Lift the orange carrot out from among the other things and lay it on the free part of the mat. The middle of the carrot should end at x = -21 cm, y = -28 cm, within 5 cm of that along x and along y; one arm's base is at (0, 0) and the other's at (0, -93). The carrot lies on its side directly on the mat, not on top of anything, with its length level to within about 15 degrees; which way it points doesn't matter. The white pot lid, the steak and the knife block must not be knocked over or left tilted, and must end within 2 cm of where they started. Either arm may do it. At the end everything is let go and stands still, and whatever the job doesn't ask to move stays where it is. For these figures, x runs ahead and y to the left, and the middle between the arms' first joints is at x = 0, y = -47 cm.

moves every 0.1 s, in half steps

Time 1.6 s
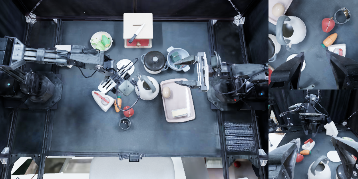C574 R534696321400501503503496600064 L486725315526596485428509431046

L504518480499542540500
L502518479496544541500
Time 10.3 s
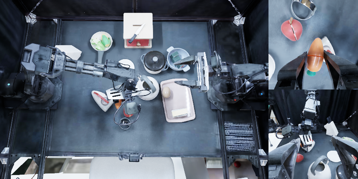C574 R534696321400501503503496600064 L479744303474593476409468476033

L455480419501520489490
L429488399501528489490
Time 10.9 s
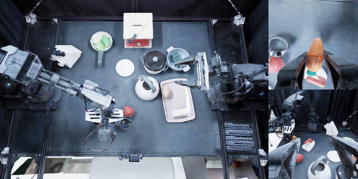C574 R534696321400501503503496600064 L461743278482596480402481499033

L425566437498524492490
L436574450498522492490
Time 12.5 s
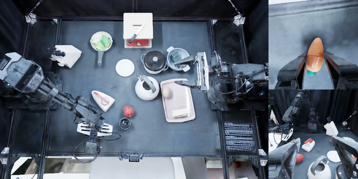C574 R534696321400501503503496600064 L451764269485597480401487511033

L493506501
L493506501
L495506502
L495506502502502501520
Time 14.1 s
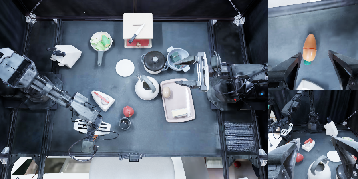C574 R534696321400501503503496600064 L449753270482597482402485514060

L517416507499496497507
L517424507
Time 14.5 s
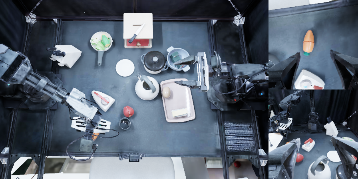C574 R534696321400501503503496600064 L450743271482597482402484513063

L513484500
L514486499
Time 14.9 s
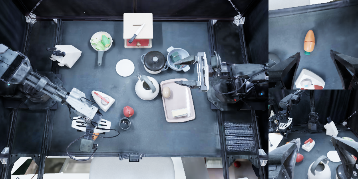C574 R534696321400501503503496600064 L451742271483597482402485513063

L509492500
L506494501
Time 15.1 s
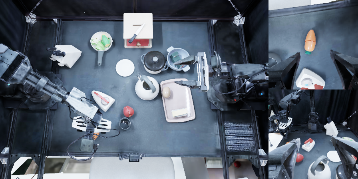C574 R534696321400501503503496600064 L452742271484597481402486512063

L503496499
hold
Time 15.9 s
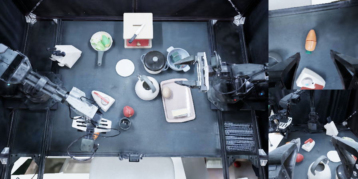C574 R534696321400501503503496600064 L452742271484597481402486512063

hold
hold
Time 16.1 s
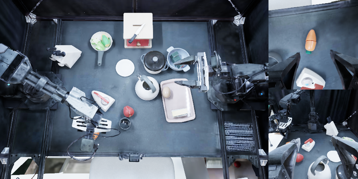C574 R534696321400501503503496600064 L452742271484597481402486512063

hold
hold
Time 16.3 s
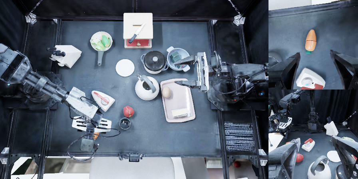C574 R534696321400501503503496600064 L452741271484597481402486512063

done
